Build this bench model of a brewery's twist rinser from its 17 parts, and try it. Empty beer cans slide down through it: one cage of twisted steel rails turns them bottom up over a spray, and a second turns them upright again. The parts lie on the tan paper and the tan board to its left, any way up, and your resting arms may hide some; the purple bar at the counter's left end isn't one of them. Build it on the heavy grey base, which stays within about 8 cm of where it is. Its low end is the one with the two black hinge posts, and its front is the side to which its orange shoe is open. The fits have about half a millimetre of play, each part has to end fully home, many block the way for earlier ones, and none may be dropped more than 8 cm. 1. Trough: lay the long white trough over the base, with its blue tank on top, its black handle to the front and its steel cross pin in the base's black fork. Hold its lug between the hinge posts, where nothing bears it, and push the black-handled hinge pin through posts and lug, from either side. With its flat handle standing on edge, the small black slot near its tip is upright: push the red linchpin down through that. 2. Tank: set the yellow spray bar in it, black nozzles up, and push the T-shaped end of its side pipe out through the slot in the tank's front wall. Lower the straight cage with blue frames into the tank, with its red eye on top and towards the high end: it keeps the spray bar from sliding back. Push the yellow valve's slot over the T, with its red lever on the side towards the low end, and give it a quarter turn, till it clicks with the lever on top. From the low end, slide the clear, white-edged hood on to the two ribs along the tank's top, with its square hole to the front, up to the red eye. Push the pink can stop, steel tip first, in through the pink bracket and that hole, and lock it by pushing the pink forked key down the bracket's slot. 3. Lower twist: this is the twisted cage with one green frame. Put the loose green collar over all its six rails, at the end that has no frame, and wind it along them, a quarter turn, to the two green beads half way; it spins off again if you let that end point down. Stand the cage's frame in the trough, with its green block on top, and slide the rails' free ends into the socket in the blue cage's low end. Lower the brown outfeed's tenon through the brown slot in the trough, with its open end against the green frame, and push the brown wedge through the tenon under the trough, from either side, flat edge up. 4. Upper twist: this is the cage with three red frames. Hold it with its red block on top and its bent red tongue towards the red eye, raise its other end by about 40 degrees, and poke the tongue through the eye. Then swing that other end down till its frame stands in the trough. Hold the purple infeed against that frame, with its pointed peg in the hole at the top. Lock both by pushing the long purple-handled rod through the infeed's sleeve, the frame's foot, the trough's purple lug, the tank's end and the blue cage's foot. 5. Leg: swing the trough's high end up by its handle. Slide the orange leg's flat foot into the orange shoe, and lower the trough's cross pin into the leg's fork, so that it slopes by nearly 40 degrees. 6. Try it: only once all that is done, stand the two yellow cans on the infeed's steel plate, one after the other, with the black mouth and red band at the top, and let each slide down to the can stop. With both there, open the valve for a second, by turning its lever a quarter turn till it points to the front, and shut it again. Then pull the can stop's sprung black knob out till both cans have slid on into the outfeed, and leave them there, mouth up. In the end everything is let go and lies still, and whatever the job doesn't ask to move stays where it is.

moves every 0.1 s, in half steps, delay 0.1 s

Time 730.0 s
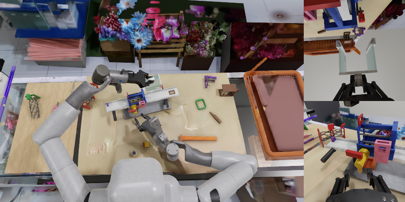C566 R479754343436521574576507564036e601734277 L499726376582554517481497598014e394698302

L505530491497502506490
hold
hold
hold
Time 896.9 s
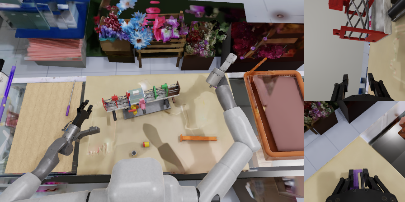C566 R599761407539579548580497440020e594709297 L410752362533512594519596481043e360707234

L433508520488474482500e501502496
L425510517486472480500e501502494
L420514514485470478500e501502494
L418514512485470474500e501502494
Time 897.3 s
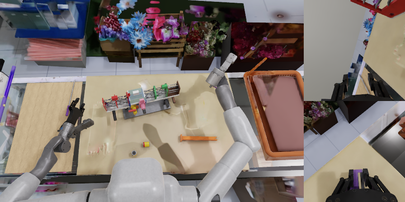C566 R599761407539579548580497440020e594709297 L396755366516518597537590477043e360707233

L420518508483468472500e501502494
L421522502482468469500e501502494
L430524497480470465500e501504492
L435528492480470463500e501504492
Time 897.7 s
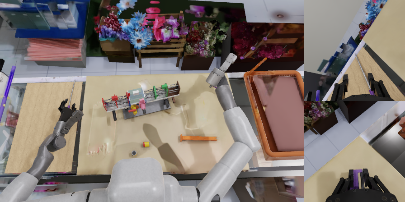C566 R599761407539579548580497440020e594709297 L379760366499531595562575476043e360708232

L447528487482470463500e501504494
L458528485483472462500e501504494
L470526484483476460500e501504494
L478522483485480462500e501504494
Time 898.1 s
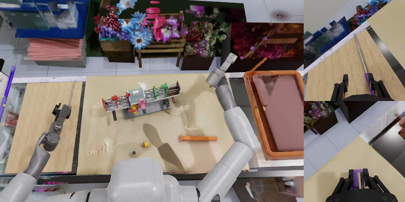C566 R599761407539579548580497440020e594709297 L370768363491546588585550483043e361708231

L488518484487482462500e501504494
L496516485486484464500e501504494
L503510488490486466500e501504496
L507504491492488469500e501502496
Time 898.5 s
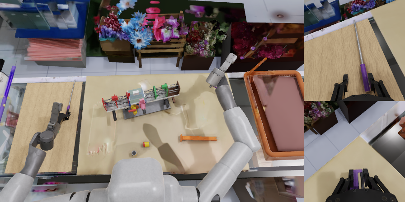C566 R599761407539579548580497440020e594709297 L369773360495558581597522491043e361709230

L507502491493492473500e501502496
L507498495497494479500e501502496
L505500495496494485500e501502496
L502498498497498492500e500502498
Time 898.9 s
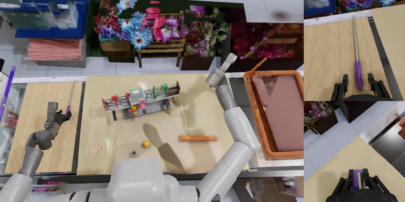C566 R599761407539579548580497440020e594709297 L371774358501562578600503496043e361709230

Le500502498
hold
hold
hold
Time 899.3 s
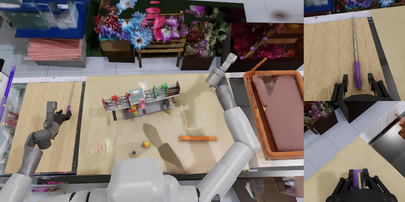C566 R599761407539579548580497440020e594709297 L371773358503563578600501496043e361710230

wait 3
L502504502500500500477
L501508504500502500477
L501508504500502500486
L500508502
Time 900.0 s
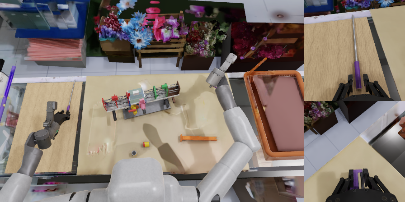C566 R599761407539579548580497440020e594709297 L371774358503563578600500496022e361709230

L502510502
L502510502
L502510502
L502508502
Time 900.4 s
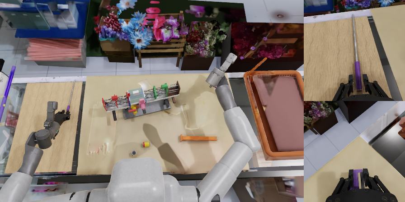C566 R599761407539579548580497440020e594709297 L371775359503562578600501496021e361709231

L502508502
L502508502
L502508502
L502508502
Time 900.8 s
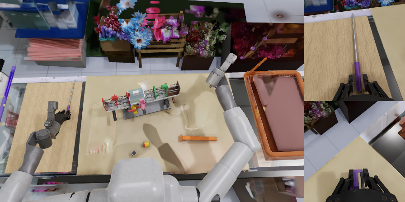C566 R599761407539579548580497440020e594709297 L371776360503562578600500495021e360709232

L500510502
L500510502
L502510500
L502506500
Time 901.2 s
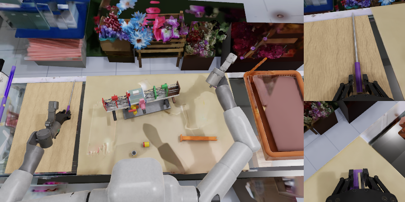C566 R599761407539579548580497440020e594709297 L371777360503562578600501496021e360708234

L500504500
hold
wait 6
L500500500500500500480
L500500500500500500480
